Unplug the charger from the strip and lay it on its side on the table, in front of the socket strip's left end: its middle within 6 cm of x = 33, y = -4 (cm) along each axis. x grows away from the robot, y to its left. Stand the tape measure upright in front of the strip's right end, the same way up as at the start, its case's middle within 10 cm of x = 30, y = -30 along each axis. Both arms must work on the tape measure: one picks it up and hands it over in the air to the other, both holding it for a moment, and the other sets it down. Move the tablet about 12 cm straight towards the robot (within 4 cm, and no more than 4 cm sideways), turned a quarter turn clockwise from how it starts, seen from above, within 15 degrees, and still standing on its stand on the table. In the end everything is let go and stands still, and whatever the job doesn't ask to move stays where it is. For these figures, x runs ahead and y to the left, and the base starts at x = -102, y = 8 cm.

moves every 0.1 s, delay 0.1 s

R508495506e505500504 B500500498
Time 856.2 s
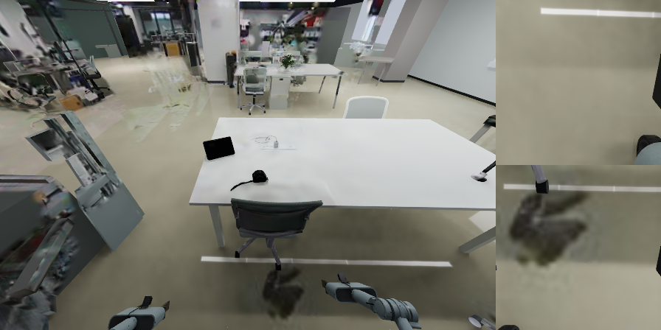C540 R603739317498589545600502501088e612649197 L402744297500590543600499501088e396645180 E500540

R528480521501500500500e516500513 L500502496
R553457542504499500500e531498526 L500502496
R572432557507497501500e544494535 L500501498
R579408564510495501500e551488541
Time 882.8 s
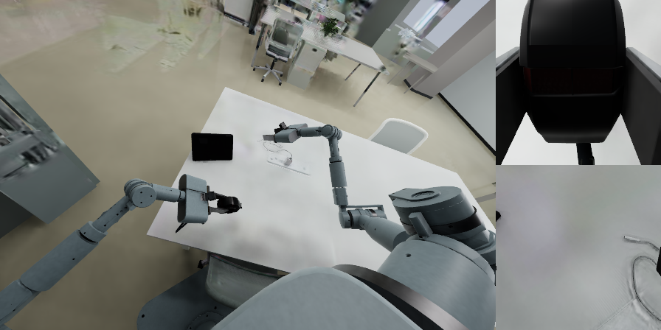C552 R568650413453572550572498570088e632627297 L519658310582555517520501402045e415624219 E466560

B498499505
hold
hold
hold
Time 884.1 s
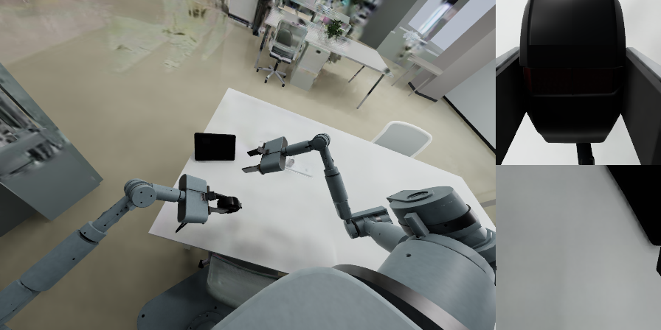C552 R534648343440580507508497600088e638628288 L519658310582555516519501402045e415624220 E466560

R490499395497473496500e509499488
R498499436498484498500e506499493
R500500477500494500500e503499497
R501501496
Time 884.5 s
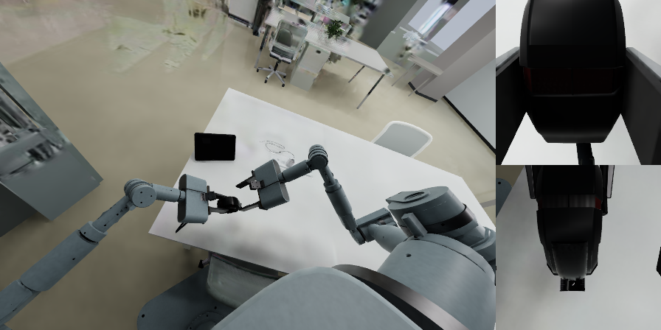C552 R531648313443582489481500598088e641628284 L519658310582555516519501402045e415624220 E466560

hold
hold
hold
R498504500
R496508499
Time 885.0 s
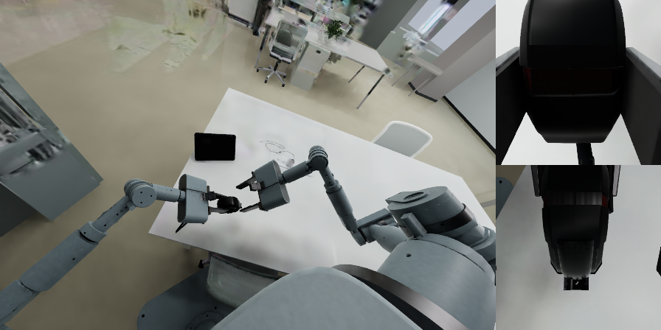C552 R532648313443582489481500598088e642627283 L519658310582555516519501402045e415624220 E466560

R498505499
R498505499500500499492
R497507499500500499492
R497508499500499500490
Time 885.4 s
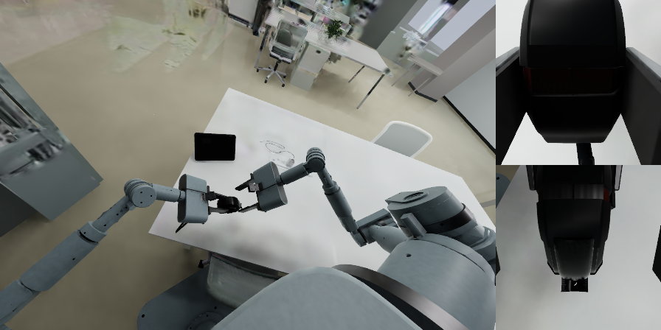C552 R531651313444583490481500598082e641628283 L519658310582555516519501402045e415624220 E466560

R497507499500499500492
R498506499
R498505499
R498505500500500500492
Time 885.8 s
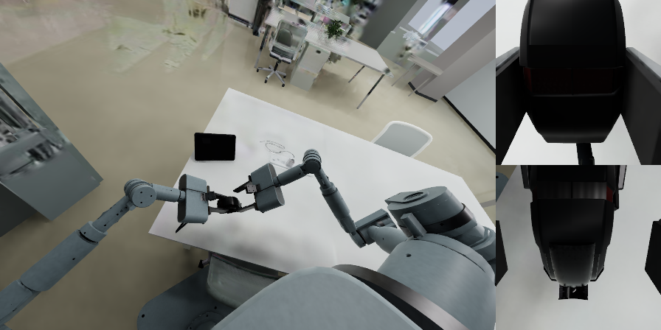C552 R530654313445583489480499598075e641628282 L519658310582555516519501402045e415624220 E466560

R498504500500500500492
R498504499
R499504499
R499503499
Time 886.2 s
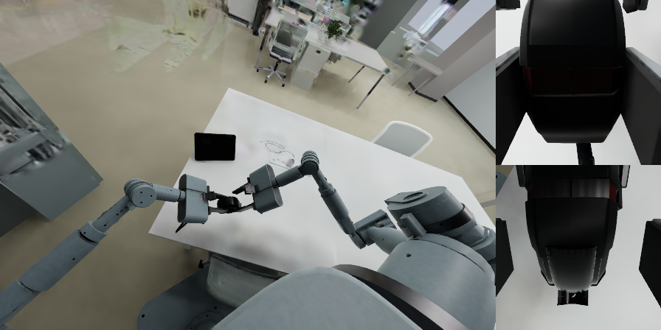C552 R529656312445583489480499598068e640629281 L519658310582555516519501402045e415624220 E466560

R499503500
R499503500
R499503500
R499502500
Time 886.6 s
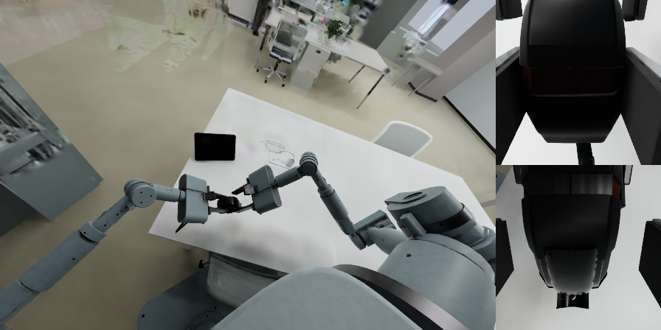C552 R529657312445583489480499598068e640629280 L519658310582555516519501402045e415624220 E466560

R499502499
hold
R499501500
R499502500
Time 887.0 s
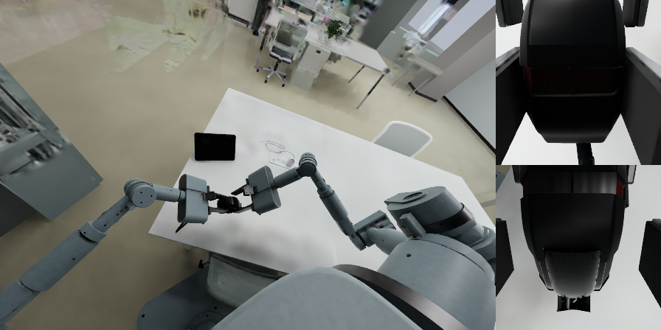C552 R528658312445583489480500598068e640629280 L519658310582555516519501402045e415624220 E466560

R499502500
R499502500
R499502500
R499502499
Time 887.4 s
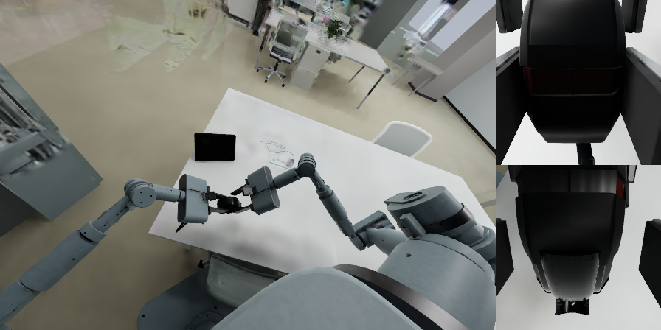C552 R528659312445583489480499598068e640629280 L519658310582555516519501402045e415624220 E466560

R499502500
R499502500
R500501500500500500492
R500500500500500500492
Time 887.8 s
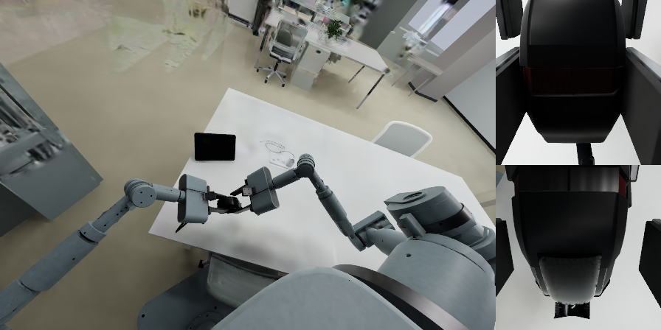C552 R528659312445583489480499598064e640630280 L519658310582555516519501402045e415624220 E466560

R500500500500500500484
R500500500500500500484
R500500500500500500484
R500500500500500500484
